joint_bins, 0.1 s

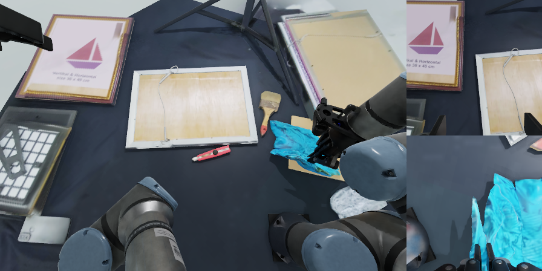R joints -77 -63 -137 -82 99 -53, 235 -310 131, -22 11 -97, 88 -41 -25, 9. L joints -45 -54 -111 -85 71 41, 376 331 410, 47 0 -88, -1 -100 -1, 87. Camera 132 18 633, 33 1 -94, 1 -100 0

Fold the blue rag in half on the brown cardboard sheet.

120 108 143 119 130 117 0 128 128 128 128 128 128 254
